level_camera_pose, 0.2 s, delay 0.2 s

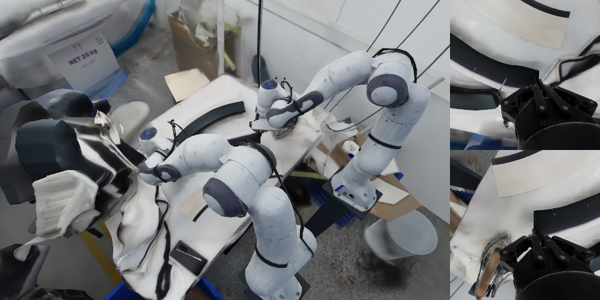R 188 1030 802, 1 100 0, -100 1 7, 9. L -275 1035 538, 3 100 -1, -45 1 -90, 9. Camera 1139, 0 83 56, 100 0 0
R547757450501600500400501507009 L431759384503600499455501410009

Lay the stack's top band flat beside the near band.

R551769444500600500400500510000 L434770378501600500452500412000
